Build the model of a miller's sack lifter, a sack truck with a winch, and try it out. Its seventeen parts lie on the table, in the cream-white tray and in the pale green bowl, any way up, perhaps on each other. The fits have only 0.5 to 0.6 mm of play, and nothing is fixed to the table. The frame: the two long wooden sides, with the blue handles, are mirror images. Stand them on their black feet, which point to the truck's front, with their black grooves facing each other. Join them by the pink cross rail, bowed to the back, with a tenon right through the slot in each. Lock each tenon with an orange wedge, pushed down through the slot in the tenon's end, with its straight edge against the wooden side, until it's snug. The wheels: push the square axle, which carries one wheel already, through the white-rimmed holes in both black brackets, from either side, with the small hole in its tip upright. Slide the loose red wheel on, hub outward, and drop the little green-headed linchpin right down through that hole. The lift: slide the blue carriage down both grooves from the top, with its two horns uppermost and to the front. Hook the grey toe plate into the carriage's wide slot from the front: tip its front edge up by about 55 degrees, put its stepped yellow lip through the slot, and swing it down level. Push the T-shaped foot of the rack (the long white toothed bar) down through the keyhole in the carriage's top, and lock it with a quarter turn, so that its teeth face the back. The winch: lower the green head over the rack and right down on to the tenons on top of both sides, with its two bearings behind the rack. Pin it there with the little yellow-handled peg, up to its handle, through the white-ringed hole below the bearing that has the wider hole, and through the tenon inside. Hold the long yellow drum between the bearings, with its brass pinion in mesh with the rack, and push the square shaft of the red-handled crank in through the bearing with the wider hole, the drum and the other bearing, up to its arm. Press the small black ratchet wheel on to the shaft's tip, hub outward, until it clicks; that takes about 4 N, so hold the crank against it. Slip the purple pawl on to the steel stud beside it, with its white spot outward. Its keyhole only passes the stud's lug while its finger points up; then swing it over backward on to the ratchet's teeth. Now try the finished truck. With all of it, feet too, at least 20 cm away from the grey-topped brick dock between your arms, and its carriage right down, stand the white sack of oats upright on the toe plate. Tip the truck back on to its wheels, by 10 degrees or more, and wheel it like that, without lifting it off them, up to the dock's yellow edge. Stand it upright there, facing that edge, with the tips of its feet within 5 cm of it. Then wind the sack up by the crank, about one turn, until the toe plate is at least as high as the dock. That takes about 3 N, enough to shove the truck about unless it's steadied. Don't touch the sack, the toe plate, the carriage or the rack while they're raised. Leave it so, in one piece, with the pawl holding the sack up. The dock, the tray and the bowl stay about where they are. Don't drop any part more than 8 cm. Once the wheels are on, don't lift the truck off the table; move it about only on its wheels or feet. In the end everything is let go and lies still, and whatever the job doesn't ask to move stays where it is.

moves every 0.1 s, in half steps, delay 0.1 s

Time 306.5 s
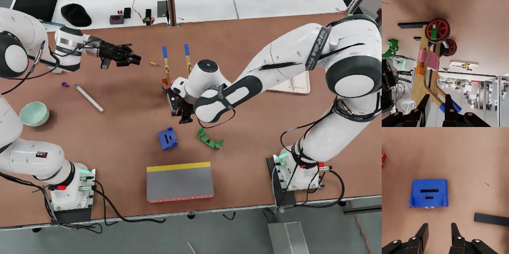C565 R484733366469595492469498595037e594602344 L437709435593534490507511599025e364609351

R442568499 L502496498
R462540503 L502496498
R474520504
R482510504
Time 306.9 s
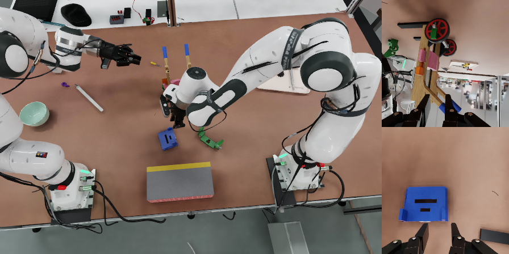C565 R477742366470595490468500595037e585608351 L437709435593534489507511599025e364609351

R484508503
R486510501
R488512501
R490512499
